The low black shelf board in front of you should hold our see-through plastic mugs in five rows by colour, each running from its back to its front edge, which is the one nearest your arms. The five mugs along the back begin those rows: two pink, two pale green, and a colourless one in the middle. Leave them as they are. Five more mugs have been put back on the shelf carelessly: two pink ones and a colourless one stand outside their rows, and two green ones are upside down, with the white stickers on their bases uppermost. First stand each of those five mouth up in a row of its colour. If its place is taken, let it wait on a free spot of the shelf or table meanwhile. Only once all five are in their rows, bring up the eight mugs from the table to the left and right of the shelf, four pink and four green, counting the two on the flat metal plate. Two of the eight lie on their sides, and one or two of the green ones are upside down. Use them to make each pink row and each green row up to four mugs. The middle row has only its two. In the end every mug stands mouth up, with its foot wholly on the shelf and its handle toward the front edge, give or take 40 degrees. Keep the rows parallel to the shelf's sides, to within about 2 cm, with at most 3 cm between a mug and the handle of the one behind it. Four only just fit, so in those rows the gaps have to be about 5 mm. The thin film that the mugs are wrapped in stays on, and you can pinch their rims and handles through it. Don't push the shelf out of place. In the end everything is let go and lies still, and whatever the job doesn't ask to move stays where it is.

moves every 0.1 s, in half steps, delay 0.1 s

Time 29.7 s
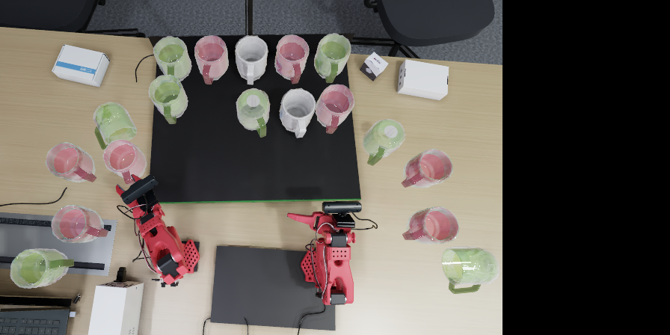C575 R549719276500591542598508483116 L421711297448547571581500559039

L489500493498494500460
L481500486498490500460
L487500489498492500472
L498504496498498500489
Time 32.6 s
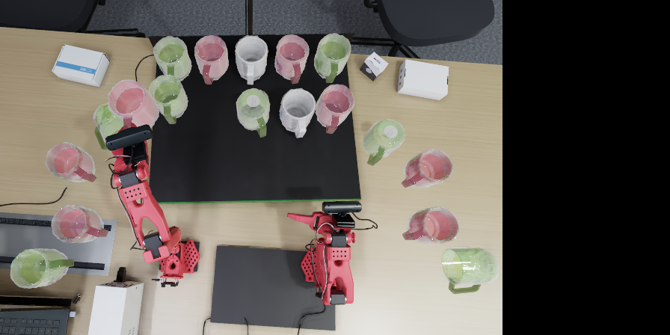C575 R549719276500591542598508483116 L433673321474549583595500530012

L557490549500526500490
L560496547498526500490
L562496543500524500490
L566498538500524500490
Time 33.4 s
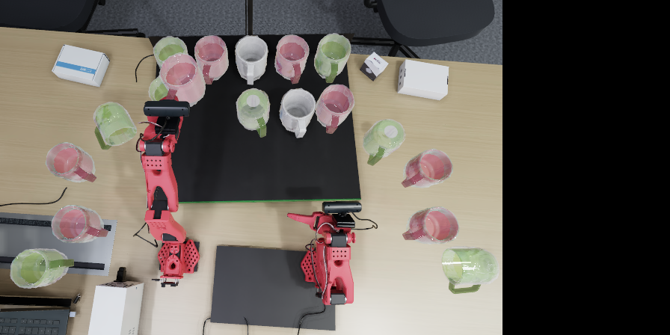C575 R549719276500591542598508483116 L457672337503549587600500496012

L535536513500512500490
L521556506502506502490
L518568502496506502490
L518572500494506503490
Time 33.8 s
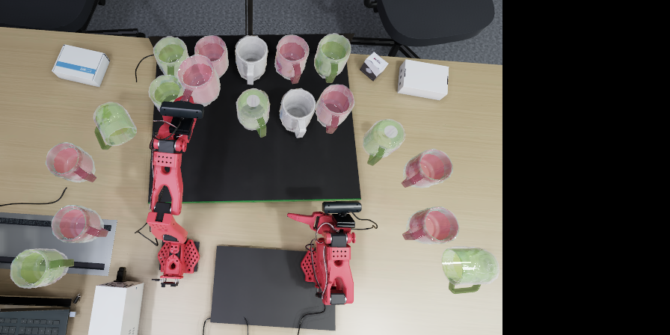C575 R549719276500591542598508483116 L463678340509547588600500490012

L516564503
L514556501500504500490
L510556501
L510550505
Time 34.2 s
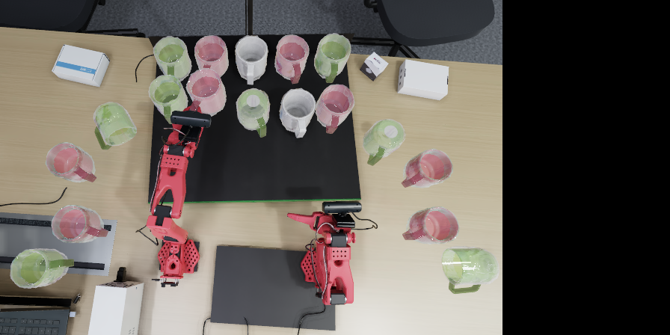C575 R549719276500591542598508483116 L465692340511550586599500488012

L510550505
L508532501
L506522503
L505524508
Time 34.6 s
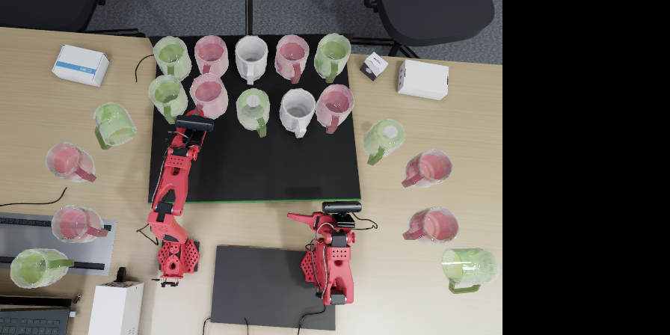C575 R549719276500591542598508483116 L466699341511549586599500487012

L505528506
L504522504
L504516502
L506518501
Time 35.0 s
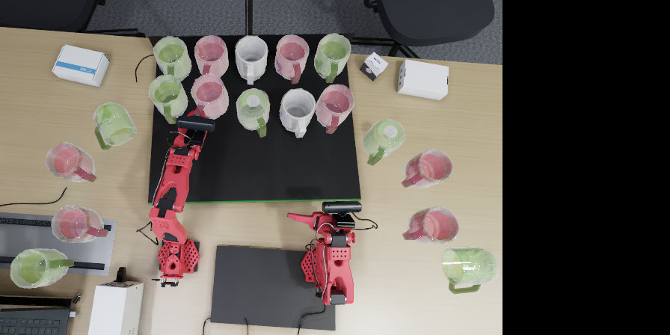C575 R549719276500591542598508483116 L466703342511549587599500487012

L506518503
L507520505
L507514505
L506512501
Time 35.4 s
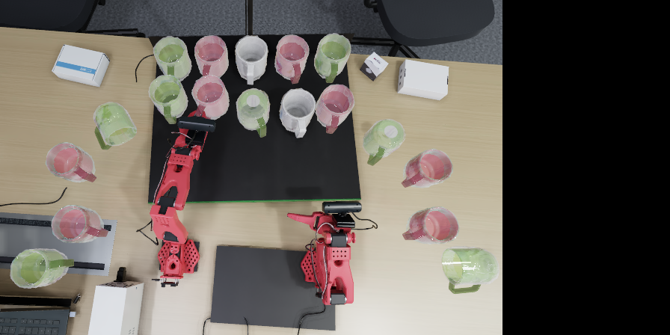C575 R549719276500591542598508483116 L466705343511549587599500487012

L504510500
L506508499
L506508499
L504508500
L506510499
L504506500
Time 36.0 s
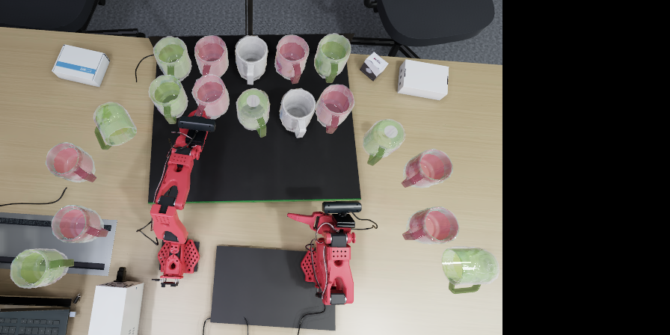C575 R549719276500591542598508483116 L467705344511548587599500487012

L502506500
L502506498
L502504498
L502504498
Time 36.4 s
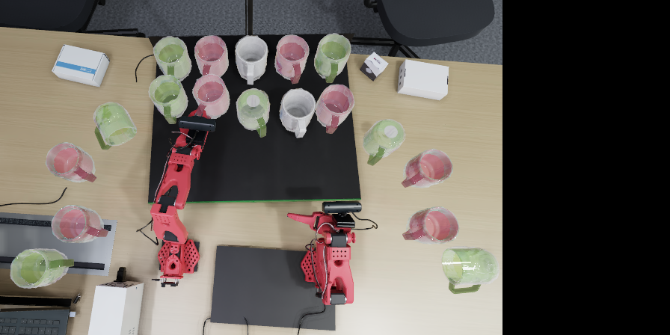C575 R549719276500591542598508483116 L467705344512548587599500487012

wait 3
L508502499500504502524
L516502499500506502524
L512502497498504500520
L500502500500500500505
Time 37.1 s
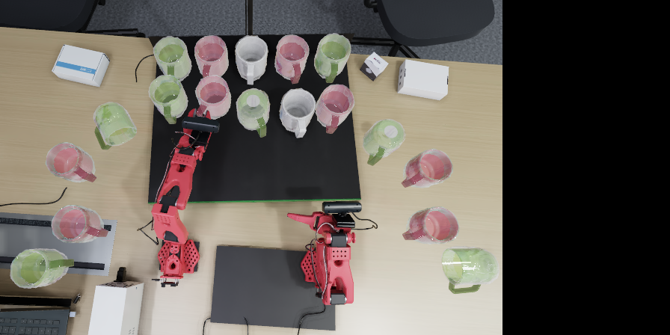C575 R549719276500591542598508483116 L470705343514547587599501484033

L494476482
L491448465
L490434453498500500500
L489440449494500501500
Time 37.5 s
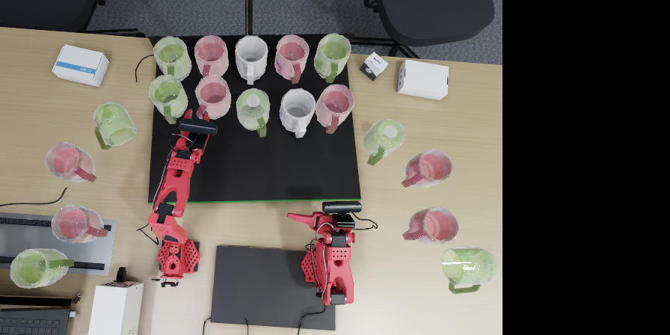C575 R549719276500591542598508483116 L469698339514546587599501483035

L486440439490498501500
L486436431488498501500
L490464459492500503500
L495490488
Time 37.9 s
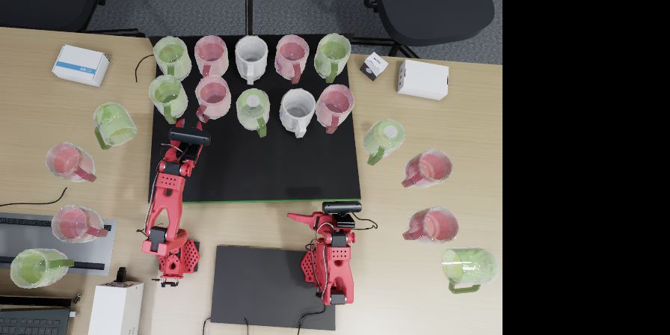C575 R549719276500591542598508483116 L467686327514552584599501483035

L496500498
hold
L496500498
L496500498
hold
R501460508502500500468
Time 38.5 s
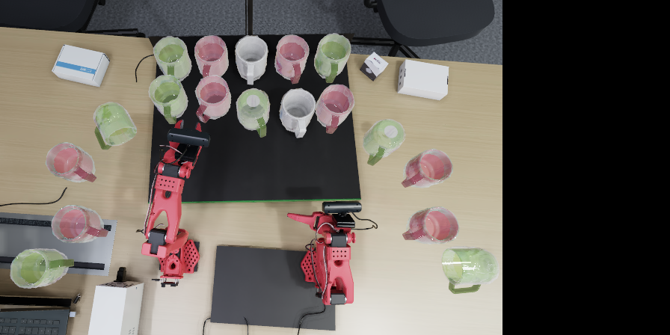C575 R549719276500591542598508483116 L467686327514553584599501483035

R503420514506502499468
R506430542518500498463
R508460564526498496480
R505476560522498496490
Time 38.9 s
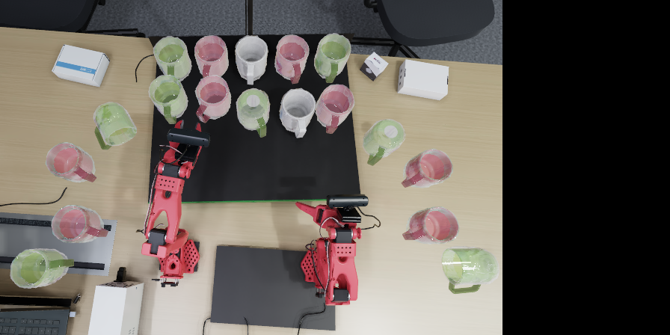C575 R550708281501588548598508483077 L467686326514553584599501483035

R507480560524498496489
R510482567526498494491
R512486561522500494493
R512484563524500494489
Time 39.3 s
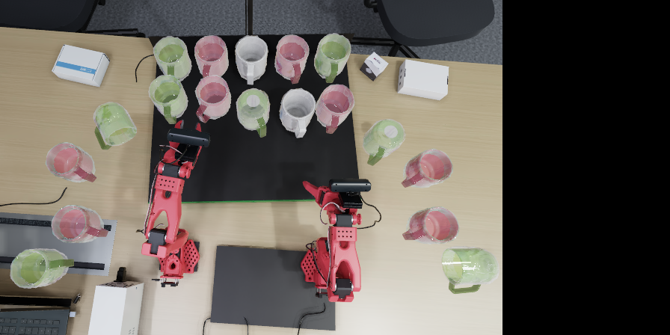C575 R551705294502579562599508486064 L467686326514553584599501483035

R512484569526498494491
R514484563524500494494
R516484561523500492490
R516484563525500492490
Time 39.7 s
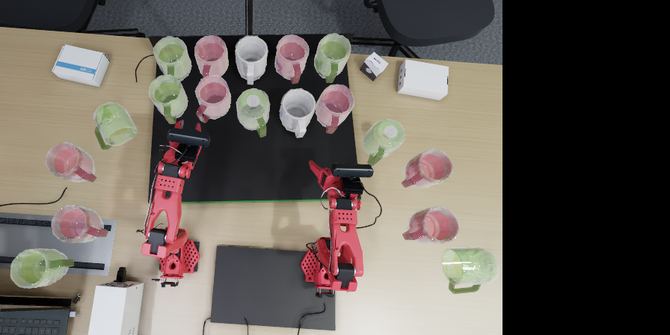C575 R553702308505567574599506488054 L467686326514553584599501483035

R515486559523500492493
R509490535514500495500
R508490527512500495491
R511490531514500495491
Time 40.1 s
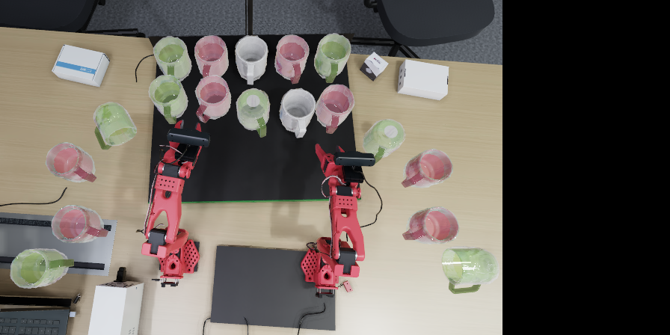C575 R555699317507556582599504489045 L467686326514553584599501483035

R511492529512502495493
R508492525510502497500
R508494521508500497500
R508494517506500495500
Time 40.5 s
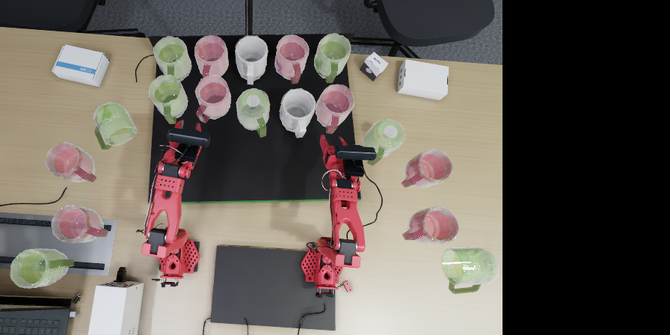C575 R556698323508550586599503489037 L467686326514553584599501483035

R505494516506500495500
R507494515508500497500
R507494515508500497500
R505496512
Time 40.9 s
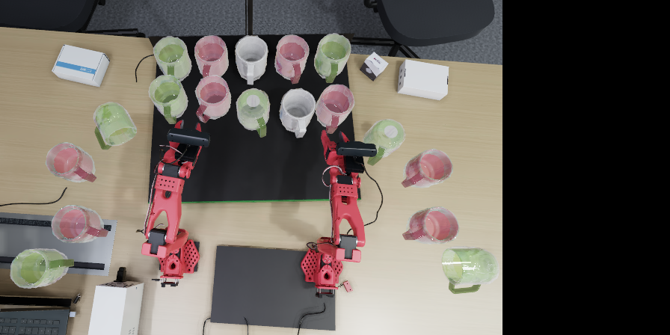C575 R557697326509546588599502489037 L467686326514553584599501483035

R503496506
R504498502
hold
hold
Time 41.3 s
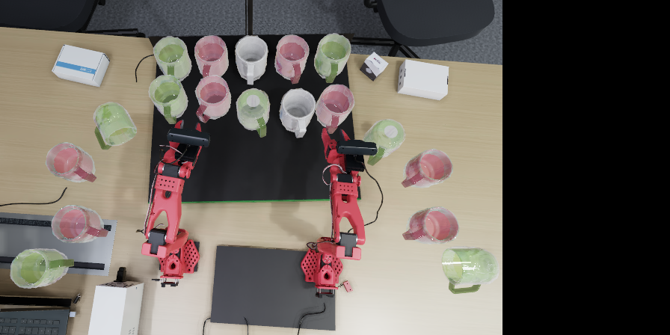C575 R557697327509545589599502489037 L467686326514553584599501483035

hold
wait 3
R503508514
R508518525500502500500
R507522530
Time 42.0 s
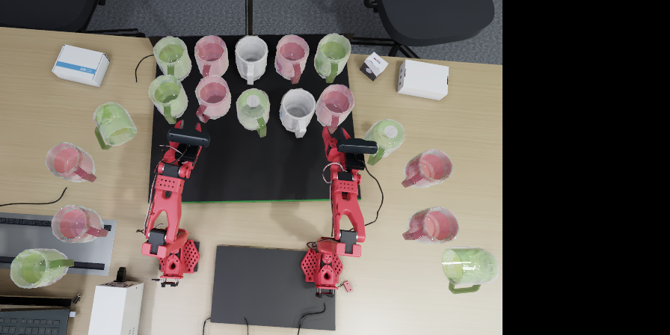C575 R558698329510545589599501488037 L467686326514553584599501483035

R505520530
R505522528
R505522528
R501512516
